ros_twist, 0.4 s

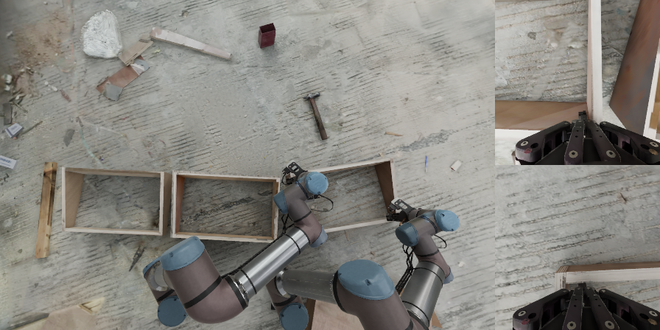R 409 -753 49, 0 0 -100, -16 99 0, 0. L 567 -269 119, 17 -1 -98, -20 98 -4, 0. Camera 439 -37 1120, 18 1 -98, 5 -100 0

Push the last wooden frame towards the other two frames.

right_twist: {linear: {x: -0.056, y: 0.020, z: 0.004}, angular: {x: 0.01, y: -0.01, z: -0.05}}
right_gripper: {position: 0.000}
left_twist: {linear: {x: -0.014, y: 0.003, z: 0.001}, angular: {x: -0.02, y: 0.00, z: -0.09}}
left_gripper: {position: 0.000}
